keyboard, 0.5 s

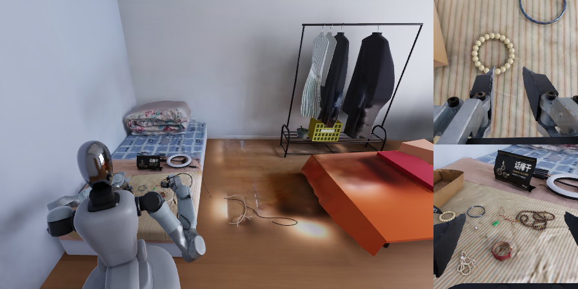R -376 1023 1290, -55 26 79, 82 0 57, 92. L -715 1214 1359, -3 85 52, 100 0 5, 27. Camera 1275, 0 49 87, 100 0 0

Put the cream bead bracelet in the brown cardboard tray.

L> d9 f7 w10 k1 x1
